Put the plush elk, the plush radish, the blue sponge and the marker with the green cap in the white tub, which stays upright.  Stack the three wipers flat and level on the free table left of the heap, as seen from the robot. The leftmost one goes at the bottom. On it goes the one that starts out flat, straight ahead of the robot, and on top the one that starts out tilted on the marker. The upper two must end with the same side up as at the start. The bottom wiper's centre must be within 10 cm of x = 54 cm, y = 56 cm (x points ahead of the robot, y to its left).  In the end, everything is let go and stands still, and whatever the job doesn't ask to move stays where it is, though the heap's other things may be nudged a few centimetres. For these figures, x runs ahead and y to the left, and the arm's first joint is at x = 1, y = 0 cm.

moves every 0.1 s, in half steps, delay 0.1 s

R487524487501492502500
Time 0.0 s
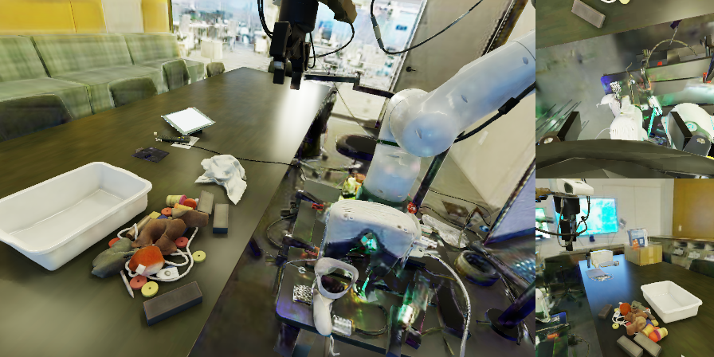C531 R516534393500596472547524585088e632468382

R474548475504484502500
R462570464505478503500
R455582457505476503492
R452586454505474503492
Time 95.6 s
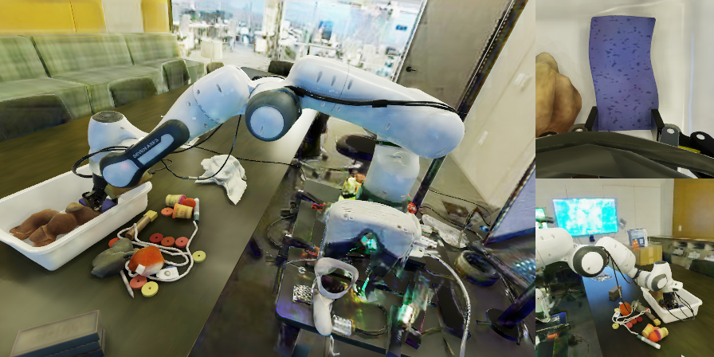C531 R387653421477597510543501590054e510544402

hold
hold
hold
hold
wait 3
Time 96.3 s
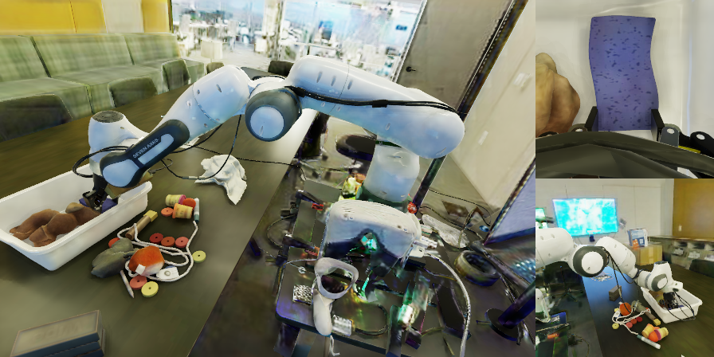C531 R387654421477597510543501590054e510544402

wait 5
R500496500500502500514
R500496500500502500514
R499498498500502500514
R500498500500502500508
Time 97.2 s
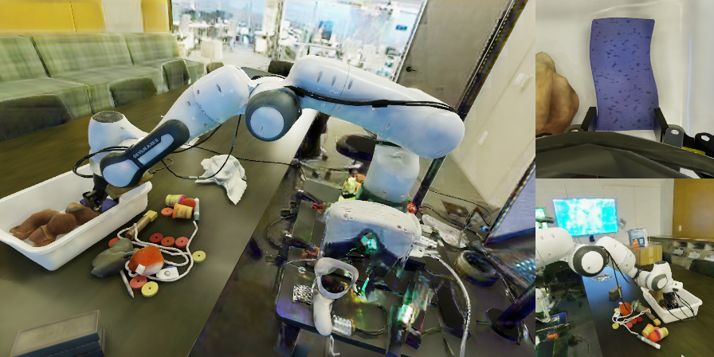C531 R387653421477597510543500590064e510544401

hold
hold
hold
hold
hold
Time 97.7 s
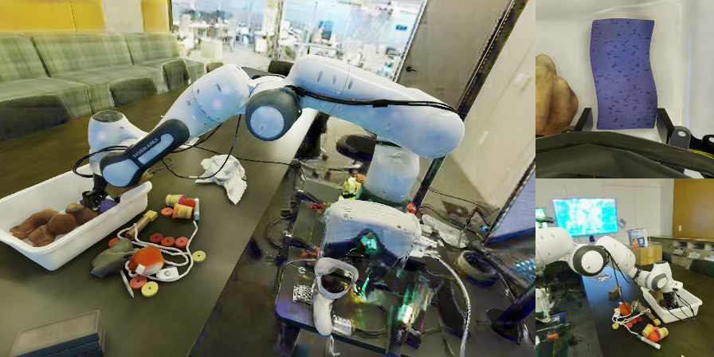C531 R387653421477597510543500590068e510544401

hold
hold
hold
hold
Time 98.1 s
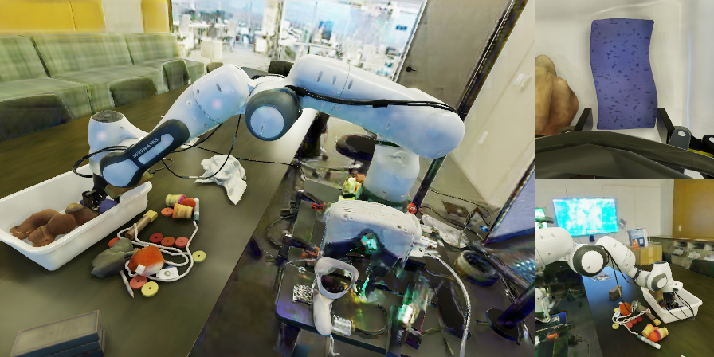C531 R387653421477597511544501590068e510543401

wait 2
R507452496
R513404494
R521360491500498500500
R530332489500496500500
R549348496500480500500
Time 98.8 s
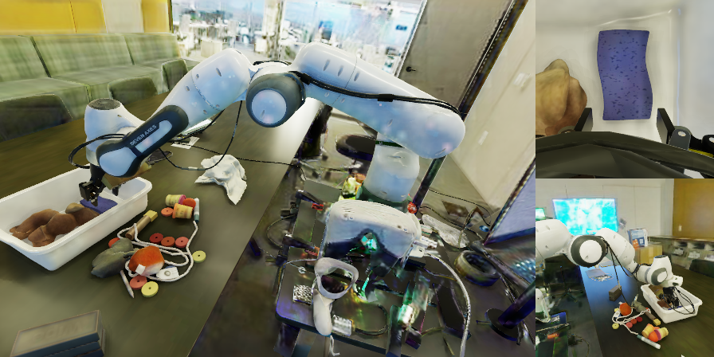C531 R387642421477597511544500590068e510533401

R568378504500466500500
R579424511499452498500
R580458512498442501500
R574484514498438501494
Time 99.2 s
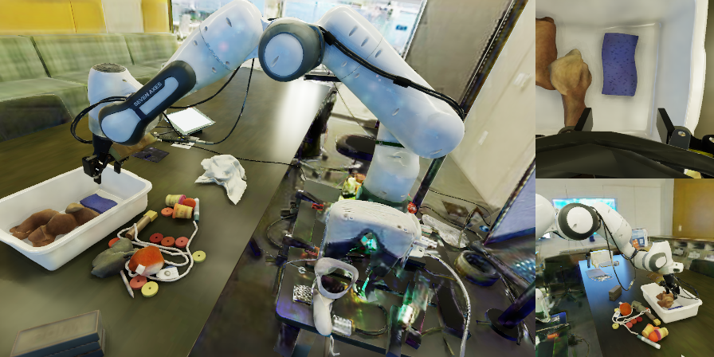C531 R393623423477597508532499595068e514511402

R565494514498436504494
R558498514499434506494
R550498513501434507500
R547496516501432507500
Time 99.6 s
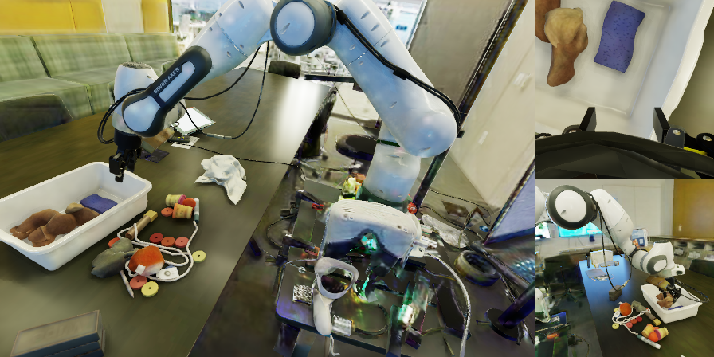C531 R404624427478597500505501600060e520502410

R542496517502434509500
R539494520500434510496
R538494521500434510500
R536492522500434510493
